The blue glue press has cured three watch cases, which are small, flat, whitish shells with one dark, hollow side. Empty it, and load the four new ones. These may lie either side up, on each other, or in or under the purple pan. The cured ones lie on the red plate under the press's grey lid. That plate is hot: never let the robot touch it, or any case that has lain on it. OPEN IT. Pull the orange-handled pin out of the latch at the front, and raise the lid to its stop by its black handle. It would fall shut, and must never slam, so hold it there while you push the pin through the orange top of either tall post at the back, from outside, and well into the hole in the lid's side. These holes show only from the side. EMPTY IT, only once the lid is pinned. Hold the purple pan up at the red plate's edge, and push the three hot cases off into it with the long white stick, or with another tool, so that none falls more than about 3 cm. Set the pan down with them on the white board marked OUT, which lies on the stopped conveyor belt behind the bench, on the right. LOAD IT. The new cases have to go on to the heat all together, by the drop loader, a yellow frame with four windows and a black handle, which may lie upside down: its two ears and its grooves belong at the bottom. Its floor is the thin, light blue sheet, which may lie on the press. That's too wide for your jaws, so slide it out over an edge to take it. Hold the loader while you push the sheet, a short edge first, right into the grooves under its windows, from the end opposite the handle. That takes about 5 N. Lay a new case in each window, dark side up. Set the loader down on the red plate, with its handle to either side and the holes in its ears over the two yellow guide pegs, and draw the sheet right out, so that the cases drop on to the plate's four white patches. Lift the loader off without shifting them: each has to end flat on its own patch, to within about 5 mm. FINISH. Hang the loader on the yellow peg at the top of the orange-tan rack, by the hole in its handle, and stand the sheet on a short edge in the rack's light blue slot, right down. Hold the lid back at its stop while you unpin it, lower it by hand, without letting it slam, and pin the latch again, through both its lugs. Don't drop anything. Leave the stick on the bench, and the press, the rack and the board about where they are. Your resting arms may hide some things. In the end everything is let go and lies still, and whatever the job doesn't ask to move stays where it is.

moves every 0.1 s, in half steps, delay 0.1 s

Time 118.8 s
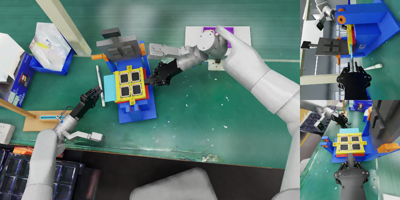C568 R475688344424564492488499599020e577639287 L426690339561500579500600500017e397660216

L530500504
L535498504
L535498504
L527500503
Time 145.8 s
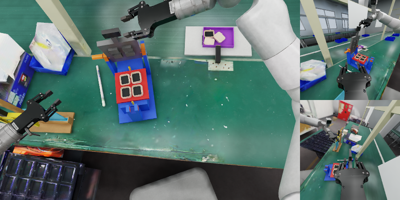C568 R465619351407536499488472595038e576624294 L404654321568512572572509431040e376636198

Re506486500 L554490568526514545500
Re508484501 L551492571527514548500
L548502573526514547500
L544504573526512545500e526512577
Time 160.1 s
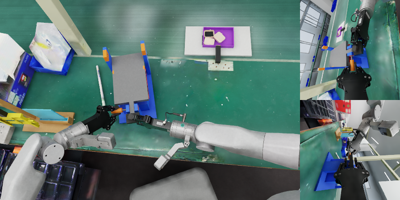C568 R457684306403499526501400500031e590649267 L446687315561551560509571430016e379643202

L530492500501506496490
L530492498501506496490
L500500500500500500490
L500500500500500500490
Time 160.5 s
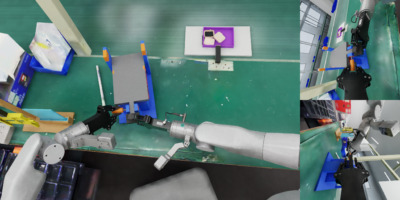C568 R457684306403499526501400500031e590649267 L446686315562551560509571430016e379643202

L492500499
L494498500
L494500500
L496500499
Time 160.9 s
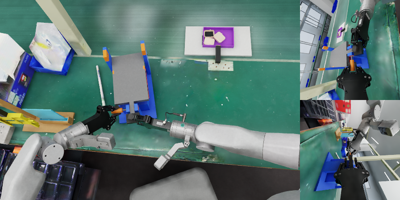C568 R457684306403499526501400500031e590649267 L446686315562551560509571430016e379643202

L496500499
L496498499
L492498497
L491496497501504498490
L492494497
L491496497501504498490
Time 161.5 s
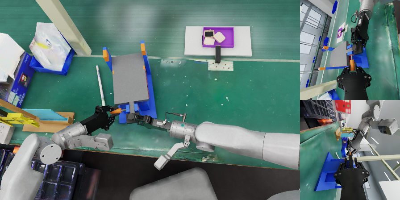C568 R457684306403499526501400500031e590649267 L444686315563550559509571430016e379642201

L494496498
hold
L503498499
L504498499
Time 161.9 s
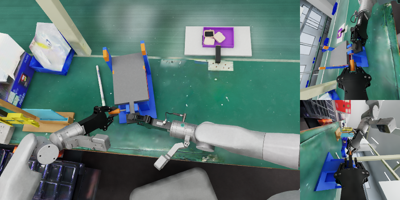C568 R457684306403499526501400500031e590649267 L444686314564550558508571430016e379642201

L508498501
L513498500
L517496500
L517496500
L521498501
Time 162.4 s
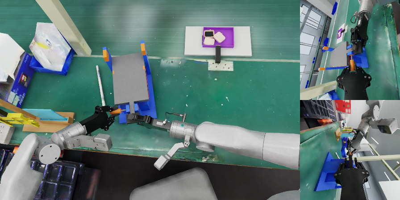C568 R457684306403499526501400500031e590649267 L445686314564550559508571430016e379643202

L525498502
L523496502
L519496500
L513496500
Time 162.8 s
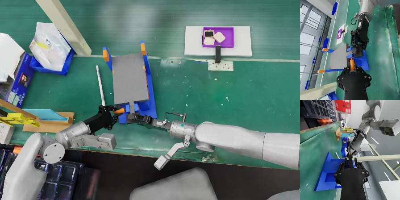C568 R457684306403499526501400500031e590649267 L448686315564550558508571430016e380644202

L508496501
L506496500
L506498500
L506498500
L504498499
L504498499
L504498499
L503498499
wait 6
L496498499
L488498498
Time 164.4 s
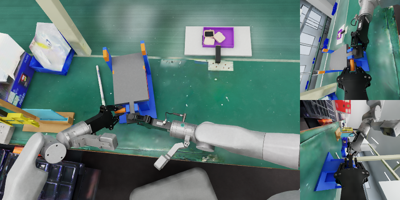C568 R457684306403499526501400500031e590649267 L449686315564549558508571430016e380644203

L488500498
L489502500
L495502502
L499502502
